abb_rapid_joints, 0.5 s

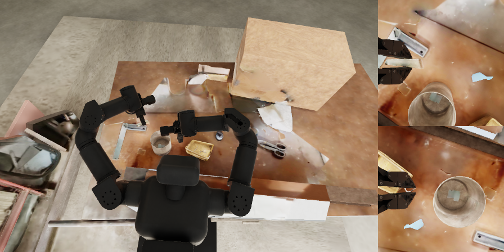R joints -106 -16 110 -105 -58 60 34, 423 31 140, 8 8 -99, 95 28 10, 11. L joints -120 40 -128 -88 62 61 -46, 509 282 169, 0 0 -100, -87 -50 0, 20. Camera -150 -45 1297, 51 2 -86, 8 -100 2
T_ROB_R: MoveAbsJ [-106.0,-15.8,109.6,-104.7,-58.4,59.7,33.8], vmax, fine, tool0;
T_ROB_R: g_MoveTo 10.6;
T_ROB_L: MoveAbsJ [-119.5,40.1,-128.4,-87.6,61.6,61.3,-46.1], vmax, fine, tool0;
T_ROB_L: g_MoveTo 19.5;

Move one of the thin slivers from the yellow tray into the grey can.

T_ROB_R: MoveAbsJ [-106.6,-6.6,108.3,-97.4,-47.5,51.4,45.1], vmax, fine, tool0;
T_ROB_R: g_MoveTo 0.0;
T_ROB_L: g_MoveTo 0.0;
